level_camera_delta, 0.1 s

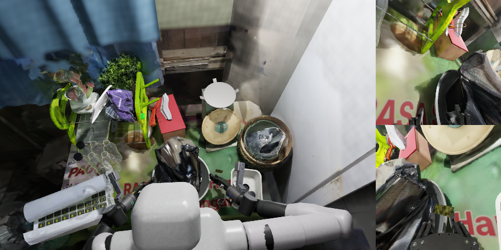R 111 1138 435, -48 55 69, 79 62 6, 30. L -232 1138 409, 37 55 75, 79 -62 7, 70. Camera 1239, -2 83 55, 100 2 0

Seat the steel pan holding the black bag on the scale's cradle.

R496509504500500500501 L507508504500500500460
